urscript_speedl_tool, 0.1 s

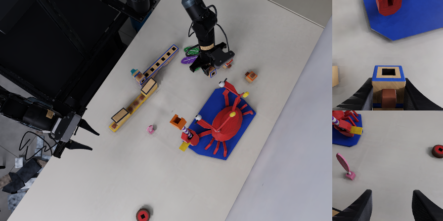R -234 744 66, 70 63 -33, -41 -2 -91, 42. L 174 887 357, 24 91 -33, -79 -2 -62, 31. Camera 964, 0 98 21, 100 0 0

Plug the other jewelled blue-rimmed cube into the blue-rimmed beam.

speedl(in_tool([0.000, 0.000, 0.000, 0.00, 0.00, 0.00]), a=5) # right
rq_move(145) # right
speedl(in_tool([-0.088, 0.048, -0.077, -0.02, -0.17, -0.06]), a=5) # left
rq_move(255) # left
